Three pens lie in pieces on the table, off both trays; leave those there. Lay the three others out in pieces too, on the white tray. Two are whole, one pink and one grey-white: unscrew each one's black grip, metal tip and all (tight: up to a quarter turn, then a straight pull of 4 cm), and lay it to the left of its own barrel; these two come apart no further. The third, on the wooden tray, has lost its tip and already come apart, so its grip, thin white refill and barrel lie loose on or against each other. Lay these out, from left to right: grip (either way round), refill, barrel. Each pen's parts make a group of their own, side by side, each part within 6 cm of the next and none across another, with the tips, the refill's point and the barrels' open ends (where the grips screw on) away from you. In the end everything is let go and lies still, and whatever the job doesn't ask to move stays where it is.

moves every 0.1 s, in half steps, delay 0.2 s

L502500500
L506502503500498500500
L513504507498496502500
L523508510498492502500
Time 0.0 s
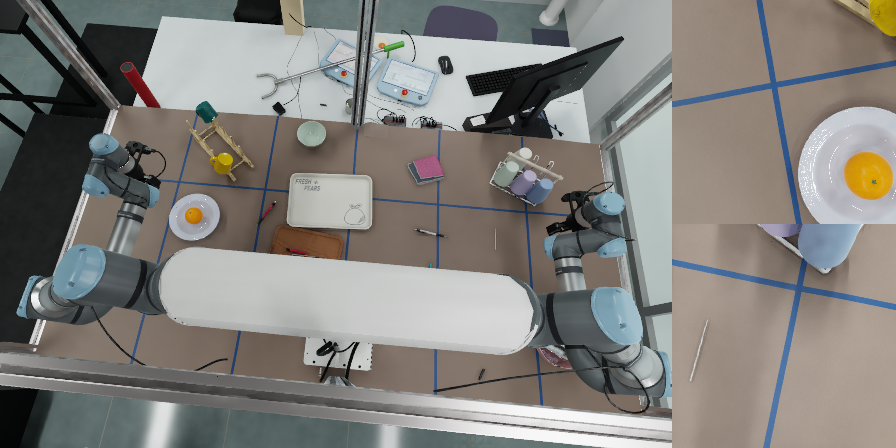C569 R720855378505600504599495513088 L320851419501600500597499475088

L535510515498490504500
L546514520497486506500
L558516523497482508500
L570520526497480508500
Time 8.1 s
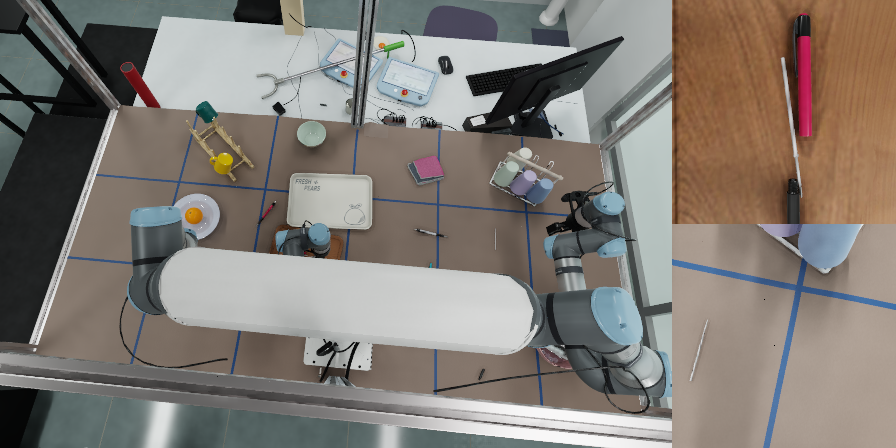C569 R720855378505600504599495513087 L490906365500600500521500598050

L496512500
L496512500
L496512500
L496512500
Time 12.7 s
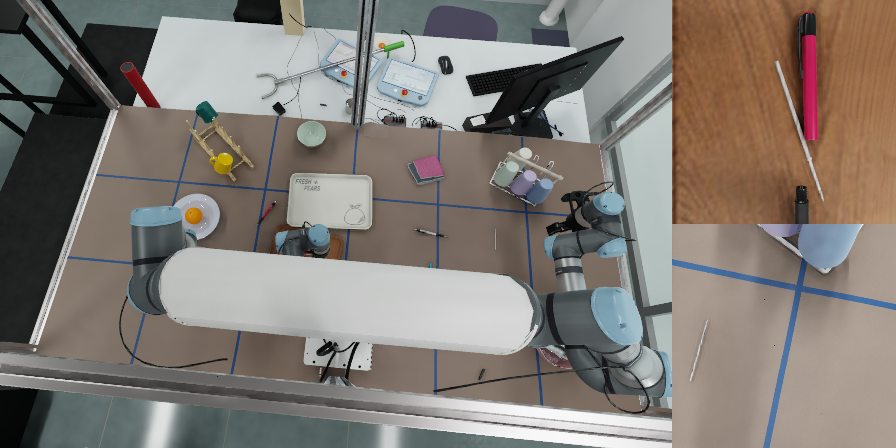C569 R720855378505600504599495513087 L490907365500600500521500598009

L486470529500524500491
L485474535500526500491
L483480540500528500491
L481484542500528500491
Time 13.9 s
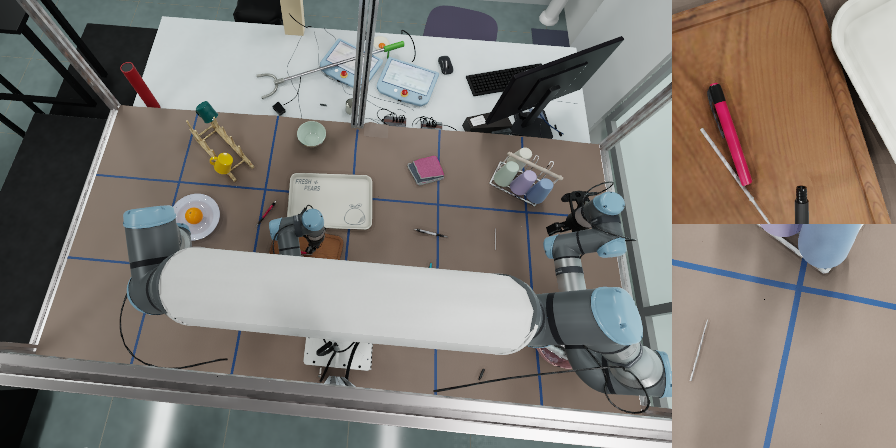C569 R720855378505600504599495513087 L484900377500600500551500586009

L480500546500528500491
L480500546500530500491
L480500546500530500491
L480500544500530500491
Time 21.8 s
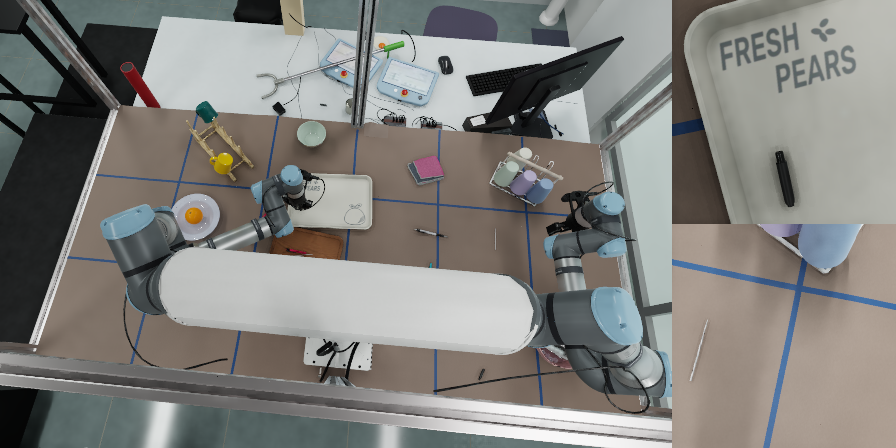C569 R720855378505600504599495513087 L464900417500600500595500468020

L502500452500538500500
L502502452500538500500
L502502452500538500500
L502502452500538500500
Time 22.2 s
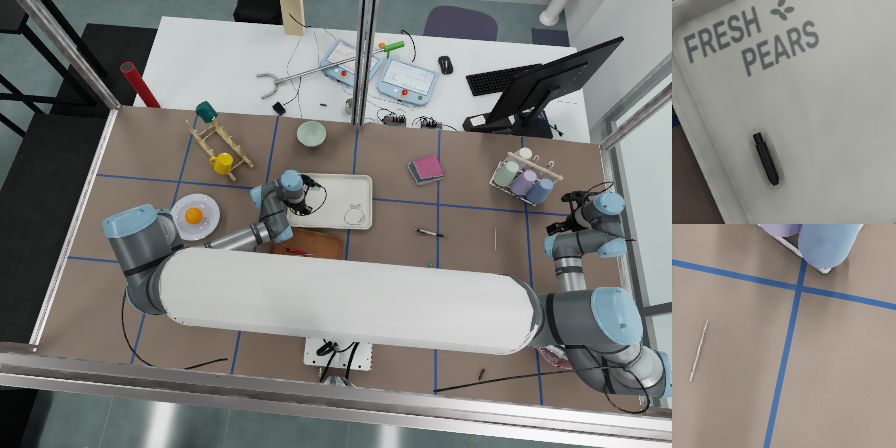C569 R720855378505600504599495513087 L465899412500600500589500454020

L502502454500536500500
L502502454500536500500
L502504454500538500500
L502504452500538500500
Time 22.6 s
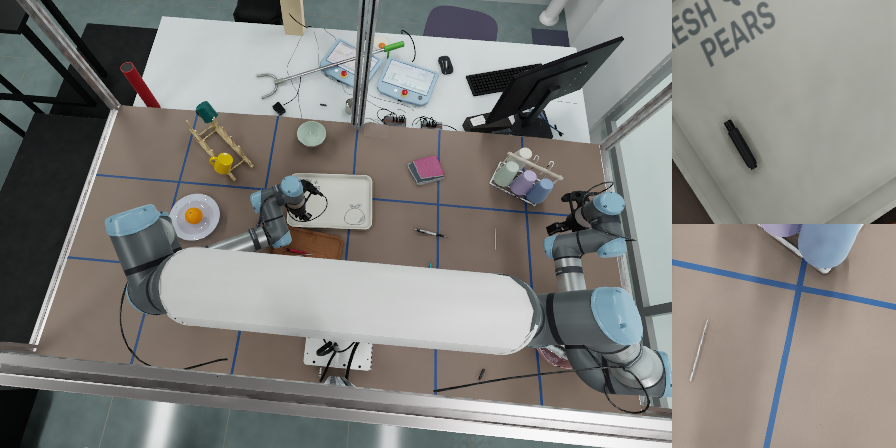C569 R720855378505600504599495513087 L465899406500600500581500441020

L502504452500538500500
L502504452500538500500
L502504454500538500500
L502502454500538500500
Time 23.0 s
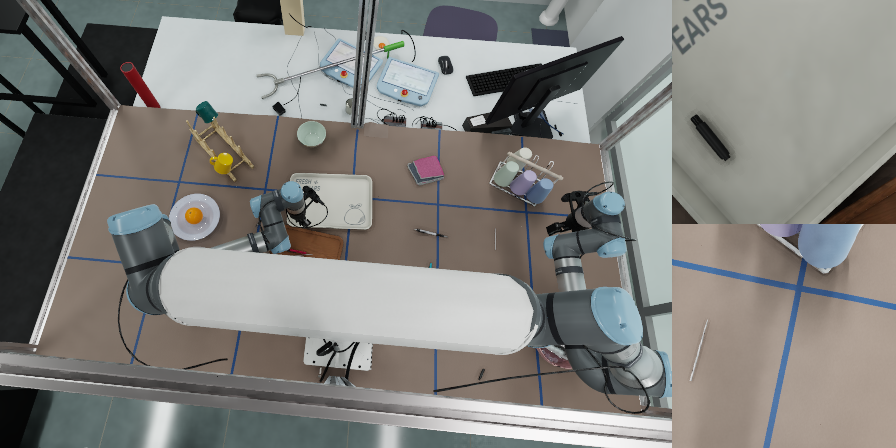C569 R720855378505600504599495513087 L466900401500600500570500429020

L502502454500538502500
L502502452500536502500
L502504452500536502500
L502504452500536500500
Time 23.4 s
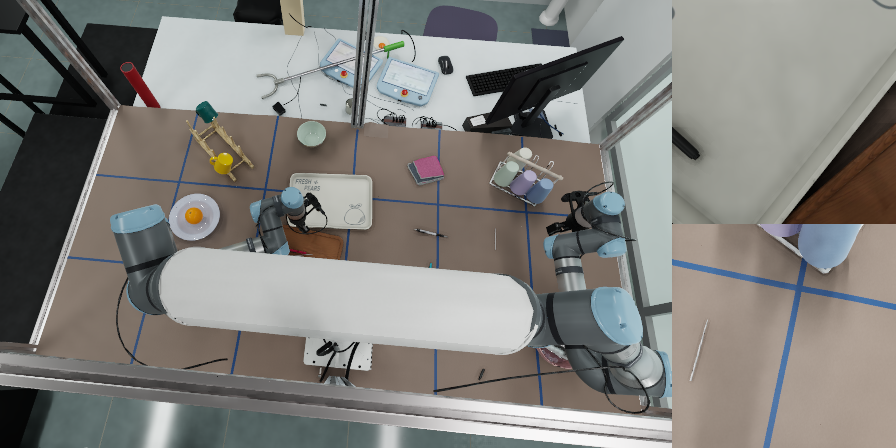C569 R720855378505600504599495513087 L466900395500600500558500419020

L502504454500536500500
L501502464500528500500
L501502466500528500500
L501502468500526500500
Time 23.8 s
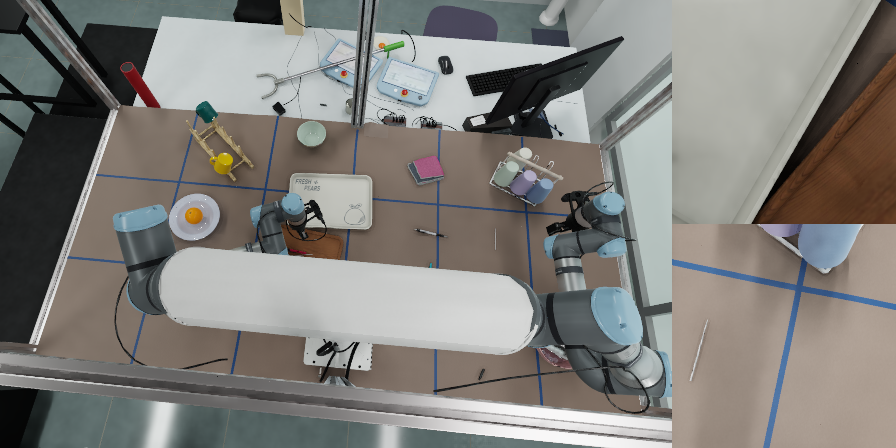C569 R720855378505600504599495513087 L467901389500600500546500411020

L499502470500524500500
L500502472500524500500
L500502472500522500500
L500502474500520500500
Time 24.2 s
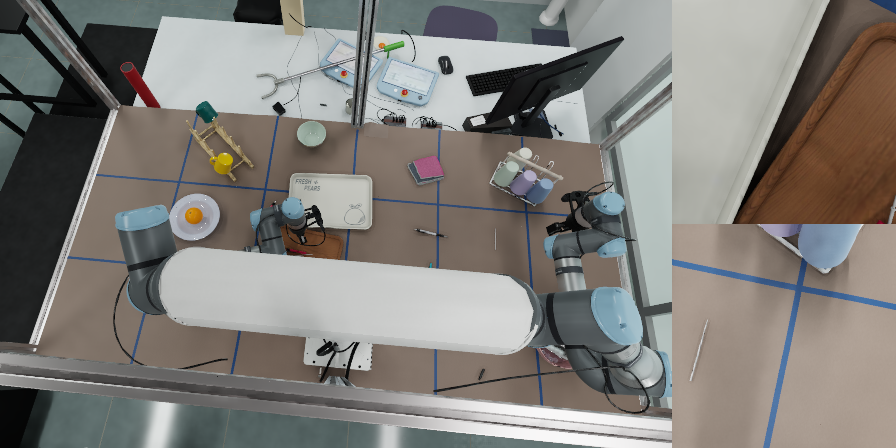C569 R720855378505600504599495513087 L467901386500600500537500407020

L500502476500518500500
L500502478500518500500
L500502480500516500500
L500502482500514500500
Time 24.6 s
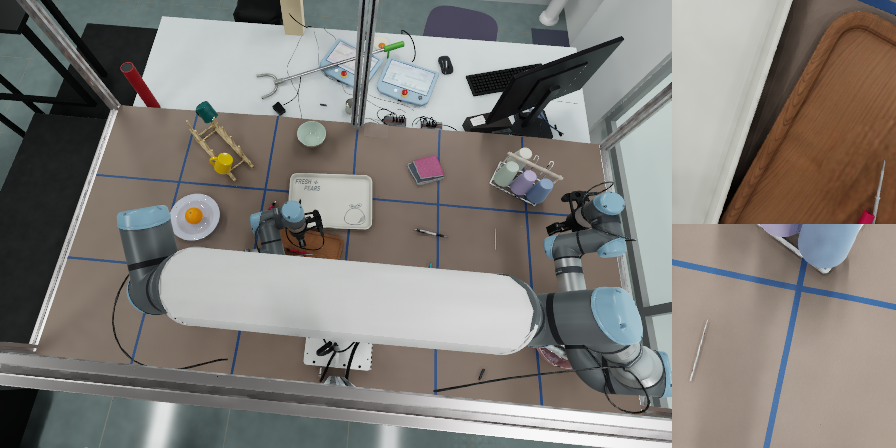C569 R720855378505600504599495513087 L467901383500600500529500404020

L501502484500514500500
L499502484500512500500
L499500486500512502500
L499500488500510502500
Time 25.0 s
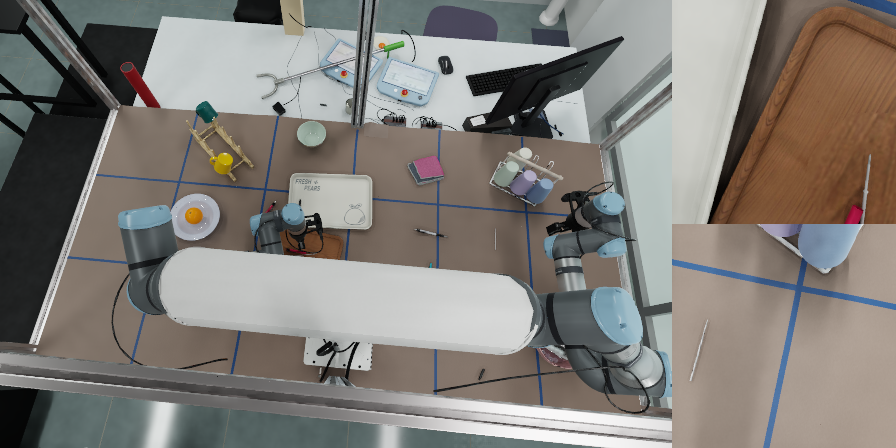C569 R720855378505600504599495513087 L468901381500600500523500403020

L499500490500508502500
L499500490500508500500
L499500490500506500500
L499500490500506500500
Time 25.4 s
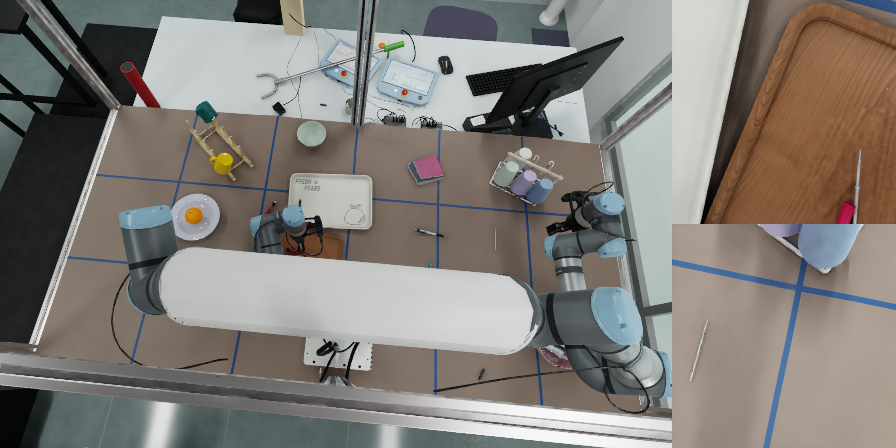C569 R720855378505600504599495513087 L468901379500600500519500402020

L499502492500506500500
L499502492500508500500
L499502492500508500500
L499500492500508500500
